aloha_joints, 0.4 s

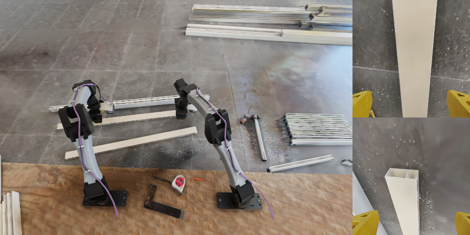R joints 27 149 139 -64 -10 111, 486 -24 47, 16 27 -95, -97 -11 -20, 69. L joints 16 140 123 -74 0 98, 452 441 42, -1 0 -100, -99 -15 1, 70. Camera -156 -41 910, 57 3 -82, 2 -100 -2
[0.275, 2.438, 2.139, -1.283, -0.003, 1.705, 0.75, 0.479, 2.603, 2.422, -1.111, -0.166, 1.940, 0.74]

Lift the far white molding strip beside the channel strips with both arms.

[0.277, 2.425, 2.090, -1.242, -0.004, 1.703, 0.75, 0.481, 2.605, 2.427, -1.111, -0.161, 1.939, 0.74]
